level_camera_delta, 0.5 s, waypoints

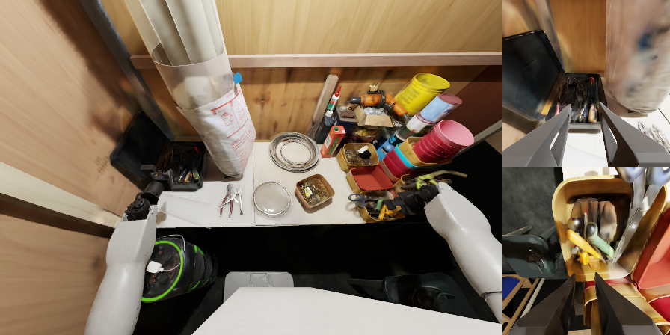R 716 756 275, 10 99 8, -6 -7 100, 31. L -384 604 386, -3 31 95, 100 0 3, 44. Base. Head 0 56. Camera 872, 0 83 56, 100 0 0

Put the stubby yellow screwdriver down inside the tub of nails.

R512513500498499498499 L500500500500500500501 E500499
